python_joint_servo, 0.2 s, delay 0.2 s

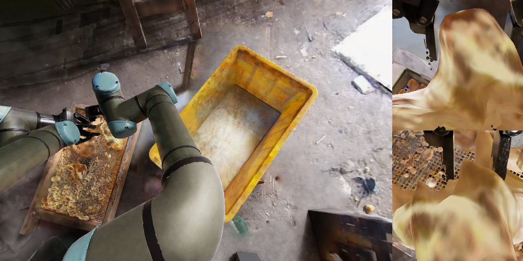R joints 120 -34 68 -125 -68 101, 550 373 212, -18 34 -92, 93 36 -5, 60. L joints 112 -54 108 -143 -116 -89, 525 454 224, 13 -42 -90, -93 -36 3, 31. Camera 353 -44 967, 25 8 -96, 7 -100 -6
right.servo_j([2.102, -0.588, 1.179, -2.186, -1.180, 1.765])
right.gripper.move(0.060)
left.servo_j([1.947, -0.936, 1.882, -2.493, -2.026, -1.555])
left.gripper.move(0.031)

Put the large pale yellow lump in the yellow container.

right.servo_j([2.066, -0.682, 1.281, -2.213, -1.186, 1.819])
left.servo_j([1.891, -0.986, 1.850, -2.387, -2.031, -1.511])
left.gripper.move(0.030)
